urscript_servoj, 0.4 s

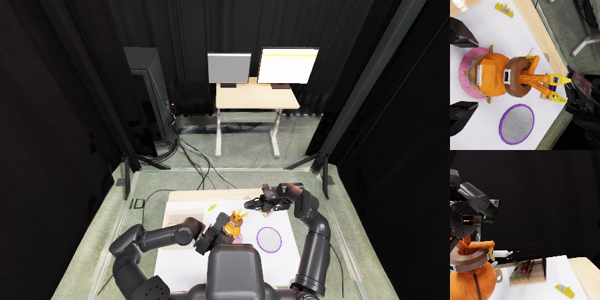R joints 83 -152 -32 -58 -142 64 82, 458 -117 232, -12 99 -2, -21 -5 -98, 0. L joints -55 46 -67 -137 121 44 69, 333 5 190, 49 -42 -77, -65 -76 0, 75. Camera -42 38 1211, 68 -4 -73, -3 -100 2
servoj([1.4528, -2.6538, -0.5649, -1.0071, -2.4861, 1.1256, 1.4256]) # right
rq_move(255) # right
servoj([-0.9641, 0.8038, -1.1742, -2.3961, 2.1051, 0.7755, 1.2062]) # left
rq_move(73) # left

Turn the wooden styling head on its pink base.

servoj([-0.9622, 0.7922, -1.1847, -2.3850, 2.0878, 0.7815, 1.2011]) # left
rq_move(72) # left
